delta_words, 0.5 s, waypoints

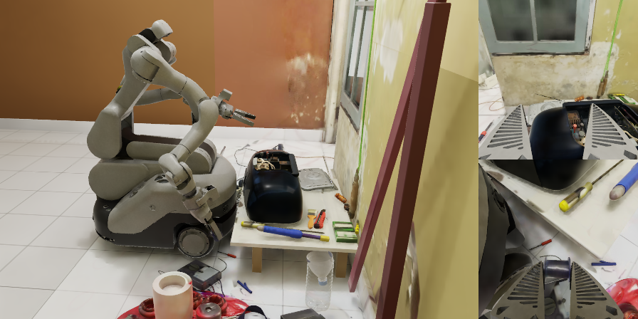R -99 888 1535, 37 89 25, 57 0 -82, 51. L 69 550 2080, 93 37 -9, -10 1 -100, 119. Camera 1065, 0 34 94, 100 0 0

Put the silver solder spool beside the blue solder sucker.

R right 63 up 52 near 6 cw 18 tipright 2 close 41
